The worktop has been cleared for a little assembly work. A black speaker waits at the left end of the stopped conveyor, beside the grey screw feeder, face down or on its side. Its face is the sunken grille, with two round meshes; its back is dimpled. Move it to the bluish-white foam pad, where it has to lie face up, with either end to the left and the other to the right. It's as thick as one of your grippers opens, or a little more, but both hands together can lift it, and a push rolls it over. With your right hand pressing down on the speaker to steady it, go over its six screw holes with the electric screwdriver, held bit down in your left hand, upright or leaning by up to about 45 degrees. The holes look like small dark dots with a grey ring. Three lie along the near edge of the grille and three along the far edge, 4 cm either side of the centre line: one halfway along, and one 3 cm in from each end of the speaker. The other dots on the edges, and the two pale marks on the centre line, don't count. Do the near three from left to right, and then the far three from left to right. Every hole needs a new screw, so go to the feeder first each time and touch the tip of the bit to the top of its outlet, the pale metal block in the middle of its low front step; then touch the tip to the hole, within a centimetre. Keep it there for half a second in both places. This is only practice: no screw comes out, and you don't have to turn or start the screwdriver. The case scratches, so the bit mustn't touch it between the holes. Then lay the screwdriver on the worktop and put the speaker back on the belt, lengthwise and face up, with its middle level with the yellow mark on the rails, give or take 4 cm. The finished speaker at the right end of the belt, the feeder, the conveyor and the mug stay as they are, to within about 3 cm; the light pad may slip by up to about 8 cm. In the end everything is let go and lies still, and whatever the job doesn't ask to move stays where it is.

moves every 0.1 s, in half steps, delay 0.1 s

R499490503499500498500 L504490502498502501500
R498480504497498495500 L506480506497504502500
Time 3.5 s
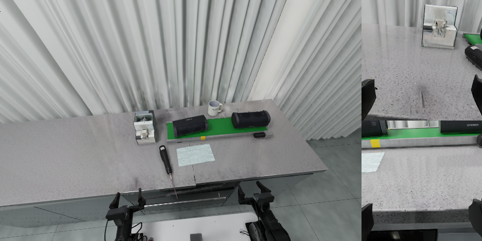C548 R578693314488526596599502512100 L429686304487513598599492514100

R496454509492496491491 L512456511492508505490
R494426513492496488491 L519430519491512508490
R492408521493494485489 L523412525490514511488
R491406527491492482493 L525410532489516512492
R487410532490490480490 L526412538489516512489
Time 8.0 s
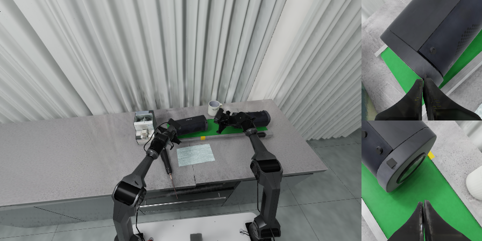C548 R548678406453571552548471583000 L482678387518568571579533448000

R481414474511494510500 L494412494517500494500
R482414471511494510500 L496412493517500494500
R482414471511494510500 L496412493516498492500
R483420473510494508500 L495418492516498492500
R488432477509496506500 L496434490513500494500
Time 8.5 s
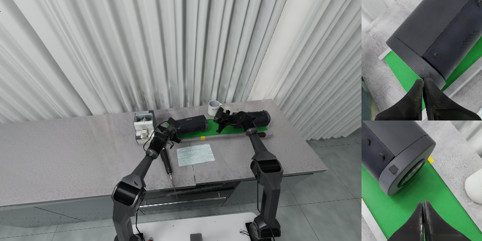C548 R547675405452570553547470583000 L482674388519566573579534449000

R493458485507498503500 L496460493507500496500
R496482493 L498486497
hold
R500506500 L501504497
R500506500 L501504497
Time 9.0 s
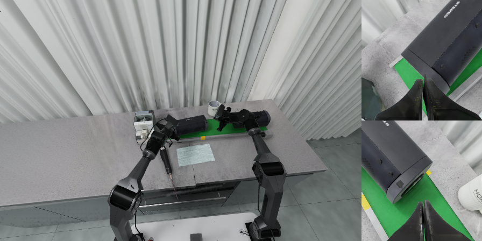C548 R546667403450566555547467582000 L481667387520562576580534451000

R501506502 L501504497
R500506500 L501504497
R500506500 L502506499
R501506502 L500506500
L500506500
L500504500
L500504500
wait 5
R500506496496500500500 L494508494496500500500
R497510492493500500500 L486514490493500500500
R491528494489500498500 L480530491490500499500
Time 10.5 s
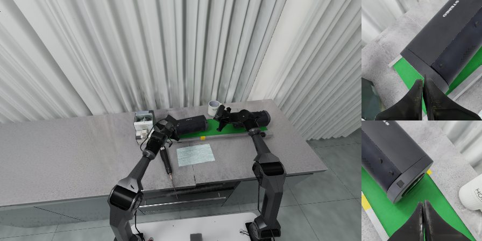C548 R546667403450567555547468582000 L481668387520563575580534451000

R488546496486498497500 L478540495489500498500
R481568507488498496500 L486550511493500497500
R479582518491498496500 L497560525
R481582526 L504564536
R484572527 L505562537
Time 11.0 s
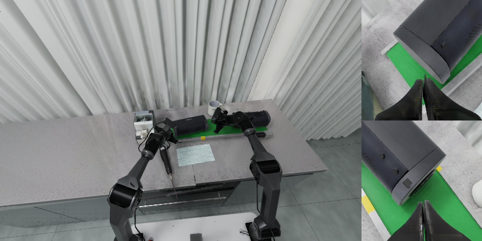C548 R542679405450571551548474584000 L478679388521567571580530448000

R488546519 L503542527
R490530514 L502526522
R490522511 L501518521
R487516509 L506514520
R483512506 L508510521
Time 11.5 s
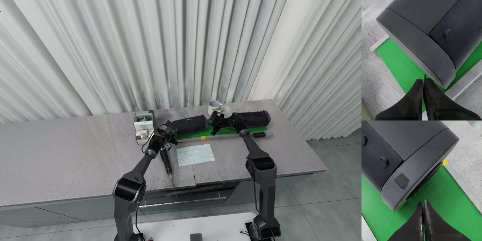C548 R541687408451571550548474584000 L479687391521568571580530448000

R479500501 L513496517
R477490498504496502500 L520482516507500496500
R485484498 L517478513507500496500
R485478498506496501500 L518472510510500496500
R481474496505496504500 L521470508510502496500
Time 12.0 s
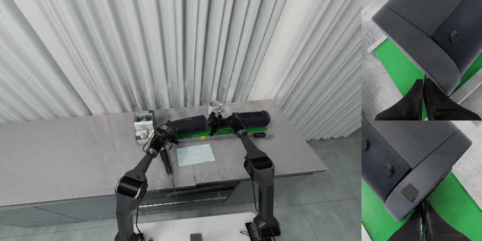C548 R538689408450571550548474584000 L480688393521567571581529449000

R480470494505496504500 L521468508510502496500
R477470493505496504500 L521466508511502495500
R478470495505496504500 L521466508511502495500
R478470495505496504500 L521468508511502495500
R478470495505496504500 L521468508511502495500
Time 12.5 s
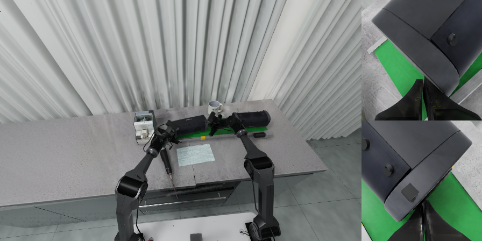C548 R538689408450571550548474584000 L480688393520567571581529449000

R478470495505496504500 L521468508511502495500
R478470495505496504500 L521468508511502495500
R480474494505496504500 L520470506508502495500
R480478491504496502500 L519472504508502495500
R482482490 L519476504507504496500
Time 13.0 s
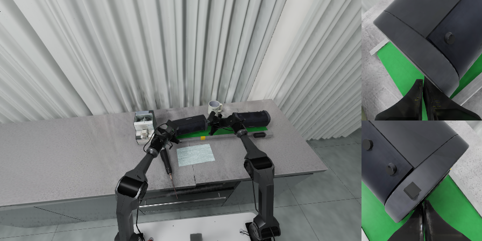C548 R538687409450570551548473583000 L480687394520566572581530450000

R482486490 L518480503507504496500
R482486490 L518480503505504497500
R483488487 L517482501505502497500
R484488489 L517482501505502497500
R484490489 L519484500504502495500
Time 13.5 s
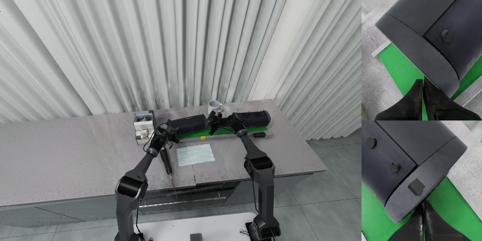C548 R538686409450570552548472583000 L480686394520566573581531450000

R477490486499494503500 L522482498504504495500
R472490482498492504500 L524482497506504494500
R460484474494488506500 L532476494505506492500
R450482466494484509500 L540470491506508491500
R445472462492484510500 L543458489508508490500
R441464459493484512500 L548450486507508488500
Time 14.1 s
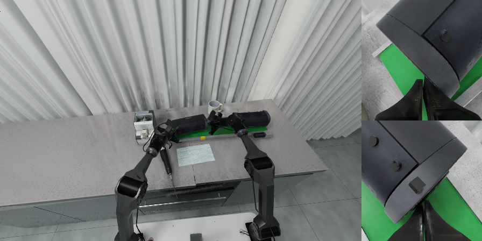C548 R538685409450570551548473584000 L479686394521566573581530450000

R441452459495484510500 L549438483507508488500
R441446459495484510500 L550430482507508488500
R443442458496484509500 L549426481508508490500
R442442457496486509500 L552424481508508490500
R442444454496486509500 L553424478508508490500
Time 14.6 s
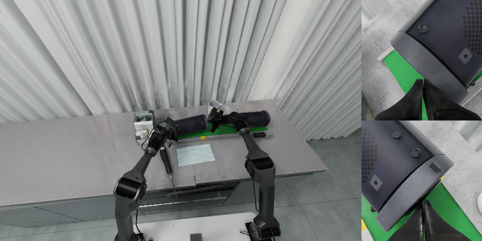C548 R538678408448568551548473584000 L480681393522566572581529450000

R444446453496486509500 L554420477510508489500
R452456443495486508500 L557422466510508489500
R457464433493486507500 L560426457510510489500
R465480418490488506500 L563440446510510489500
R471498409489490505500 L564456436508512490500
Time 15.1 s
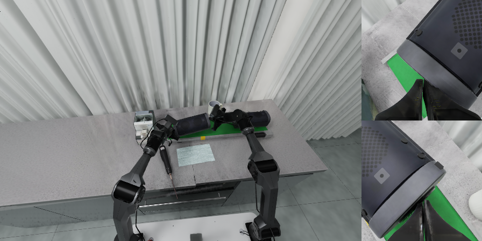C548 R540668402448567553549473583000 L481672389522565572581528449000

R477514404489494505500 L566470432508514490500
R480522406490498506500 L565478435509516492500
R484524408492500505500 L565478438509516492500
R488526410492502505500 L564480440511516491500
R491528411490502506500 L561480440511516491500
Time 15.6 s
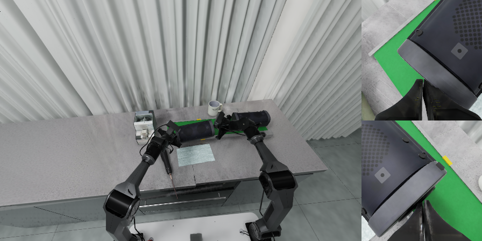C548 R544670388451569553552474582000 L485672377525567570578528445000

R494532412489502505500 L560484441510518489500
R496538415487504506500 L560484441508516490500
R498542416486504504500 L558486442508516490500
R500546422486504504500 L557490445508516490500
R499548432486502504500 L554494451509514492500
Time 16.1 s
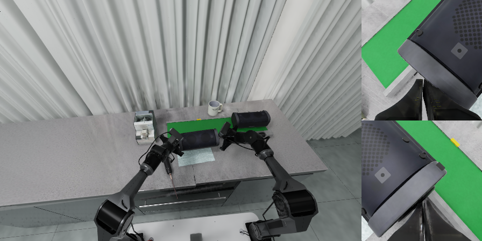C548 R549671371455569556557474578000 L489673365530567568574528439000

R497548447485502502500 L550494463509512492500
R493552459485498502500 L547498473509510492500
R488552467485496502500 L544500479508508490500
R487552473485496502500 L542500485508508490500
R487550475485494502500 L540498489506506491500
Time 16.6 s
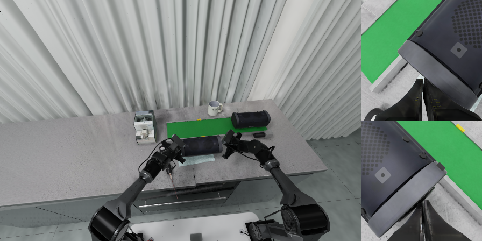C548 R552675363458570557560475576000 L492676358533566567572529437000

R486548478486494504500 L539494490509506492500
R485546481486494504500 L538492492509506492500
R484546479485494502500 L538492492509506492500
R484546479485494502500 L538494492509506492500
R485546481485494502500 L536494494509506492500
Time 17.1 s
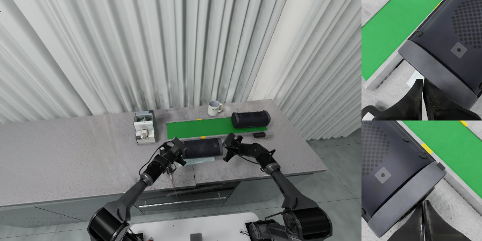C548 R553677360458570557561475575000 L492678355533566567572529437000

R482542483485492502500 L536490496509506492500
R481538486485492502500 L536488501509508492500
R483536487485492502500 L534486502509508492500
R483536487485492502500 L534484502509508492500
R481536488485492502500 L534484502506506491500
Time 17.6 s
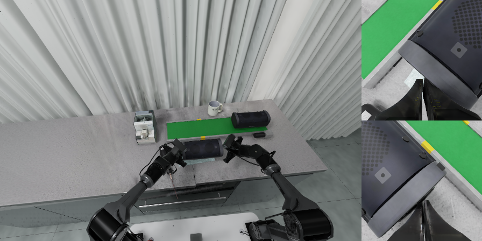C548 R553678360458570558561475575000 L493679355533566568572529437000

R481536488485492502500 L534486502506506491500
R480536487485492502500 L534486502507506493500
R481536488485494502500 L534486502507508493500
R481542486485492502500 L534490502507508493500
R480550484483492504500 L533494500507508493500
R480562480482492502500 L535504499507508493500
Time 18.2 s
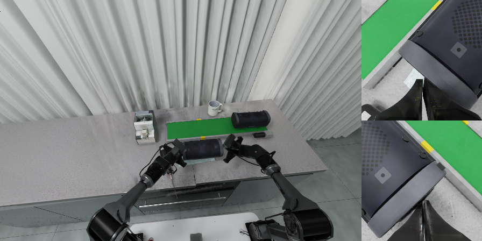C548 R553679360458570558561474575000 L493679354533566568572529437000

R481570477482490502500 L534512497507508493500
R481574477481490500500 L534516497507508493500
R479572478481488500500 L532520498506506494500
R479570478478488500500 L531522500506506494500
R478572476478488500500 L529524501505506497500
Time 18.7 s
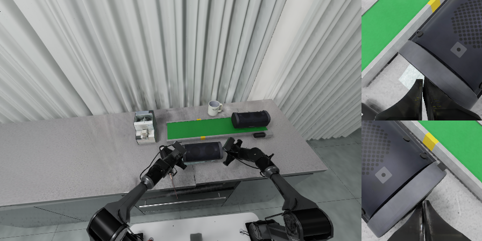C548 R553684358458570558561474575000 L493683353533566568572529436000

R478576476477488501500 L527528502503506498500
R478578473477488501500 L525532503502506499500
R479572485478488500500 L521530510500506500500
R480566494480488498500 L519528519
R479562508480488498500 L514524534501504502500
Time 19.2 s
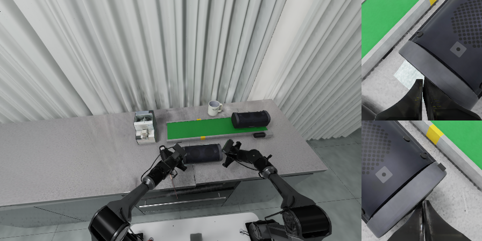C548 R553688358458571557560475576000 L493687353533566567571529436000

R480564520480488498500 L511528543
R484564520479488497500 L505532542497502502500
R487564517481490496500 L502534537495502503500
R497562507482492495500 L495538522493500507500
R506562501484494494500 L489544512491498508500
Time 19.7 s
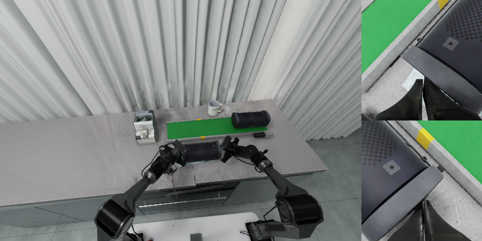C548 R553689365459571558561474575000 L493688360533565568571530436000

R512558500486496492500 L484546505489496509500
R516554499486496492500 L479546504489496509500
R517542501488498493500 L477538505491496508500
R519530504491498494500 L474530504493498507500
R521520508493498497500 L471524507493498504500
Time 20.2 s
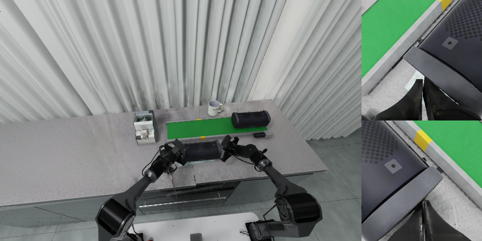C548 R553689366459570558560473575000 L493688361533565568571530437000

R524510508496498498500 L469518508495498503500
R523514507495498496500 L469516508495496503500
R522518505495498496500 L471514507495496503500
R521528503492500495500 L471520507493496504500
R522534500490500495500 L473524506494496506500
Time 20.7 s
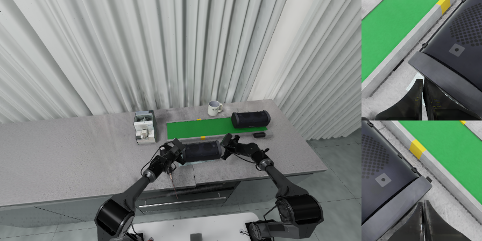C548 R553685368458568561560471574000 L492686361535564568571530436000

R522538500490500495500 L474526504493496507500
R522538500490498495500 L474528504492494505500
R522540500488498493500 L474528504492494505500
R521540499487500494500 L472530504492494505500
R519540500490500495500 L476530503492496505500
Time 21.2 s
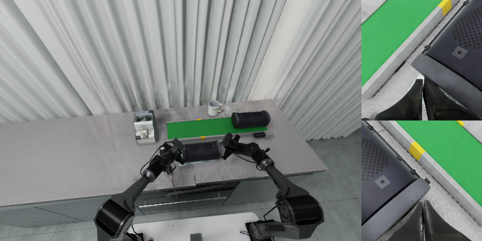C548 R553684368458567560560471575000 L492685362535563569571530436000

R517536501491500496500 L481528500492498505500
R512526500493500497500 L491528496492500505500
R505516497 L496524493493500504500
R501508497 L498516494
R501506497 L500510496
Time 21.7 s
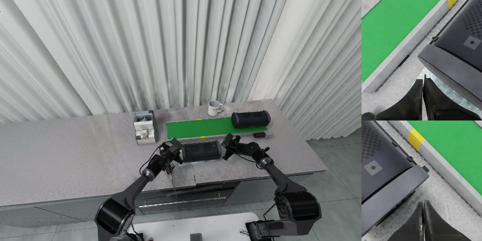C548 R555688368459570558560473575000 L489688363532566568571530437000

R501504497 L500506496
R501502497 L501504497
hold
hold
hold
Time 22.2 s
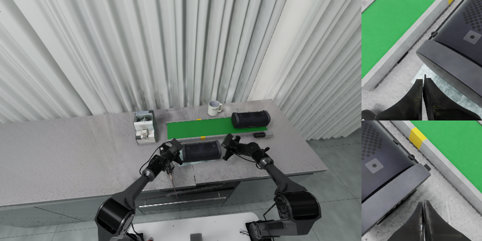C548 R555689368459571557559473576000 L489688362532566568571530437000

hold
hold
R501492494 L500492493
R501484487 L499486487
R504468473 L497468473499500498514
R505450463499502503500 L499450461499498498505
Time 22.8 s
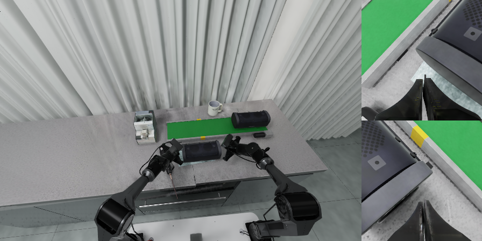C548 R556688366459572557559473576000 L488688361531568567572530437003

R504448465495506510500 L496452460493492493500
R502456470488510519500 L492462465489486490500
R499466484483516530500 L484480475481478486511
R494470494481518533500 L482488483477472482512
R489472502480520539500 L480492487474468481514
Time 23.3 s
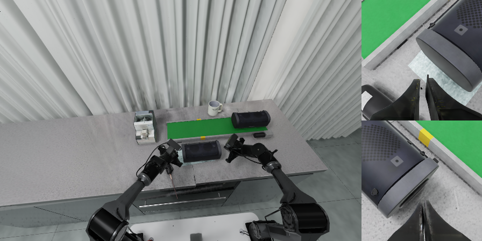C548 R557683360455572553564485575000 L486684354528572563579520442008

R486472504479520544500 L477494486474466481508
R485476507477520546500 L474496486472464482511
R485480507476518548500 L473496484473462484508
R485478510476518548500 L473496484473462484511
R485474510477518550500 L474498481471462485508
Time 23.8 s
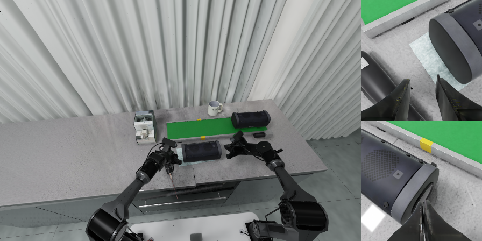C548 R556679360443566549575517564000 L481684351522581554593499463029

R486472511477516550500 L473500479471462485511
R485470510478514552500 L473500477470462486508
R486466511481514552500 L474502474470460486511
R487462513482514554500 L475502471470460486508
R489462512484512553500 L476504470469460489511
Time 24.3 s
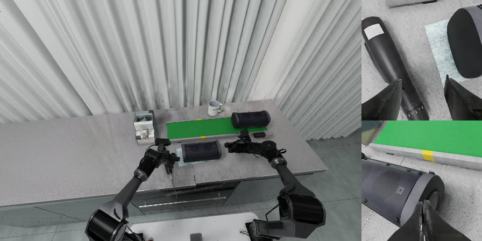C548 R556677362434557549574542552000 L476684347517587546598487488045

R489464509485508547500 L479502471472464489508
R487470506488506541500 L484502475476472492500
R487474501492502531500 L488504477480476494507
R486476500494500525500 L488506477480478494507
R486480497495498522500 L488506477478478495500
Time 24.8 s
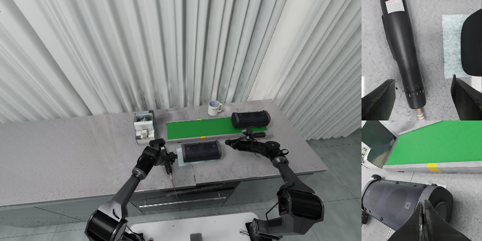C548 R557673365428546551568560542000 L473683343514592537597480513060

R483480496497498521500 L489506479481480496500
R483482496496496519500 L490506480482484497500
R482482495496496517500 L492508479482484497500
R484484494498496515500 L494508483486490500500
R484482494498496515500 L495508484488494500500
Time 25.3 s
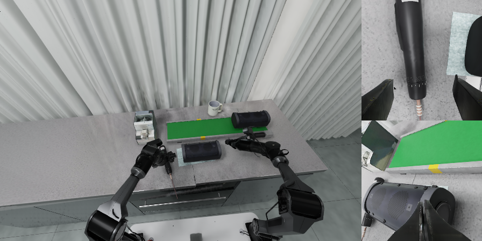C548 R557673365426544551566563541000 L471682341513594533595479525061

R487486494499496513500 L495508489489498502500
R491492496498496508500 L495508489489498502500
R496496498 L495510489489498502500
L496510490489498502500
L497508492491498501500
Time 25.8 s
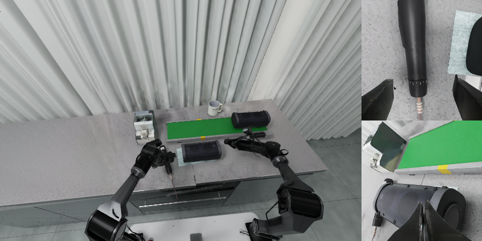C548 R555671364423540549562567541000 L471683340512595530595480526061

L498506494
L500502496
hold
hold
hold
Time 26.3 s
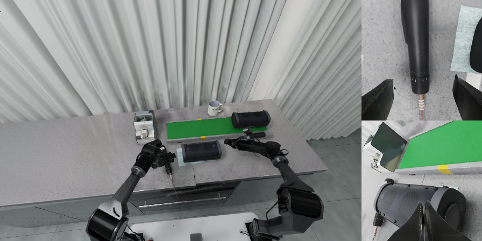C548 R555671364423540549561567541000 L471683339511595528594481527061

hold
R497504502503498498500 L500508504
R491508501504496500500 L502514506497498502500
R478518502511488498500 L501532513492496503500
R465530501515482498500 L504546521488494503500
R461540499515478498500 L502558525486494504500
R461542494512480497500 L502558525486494504500
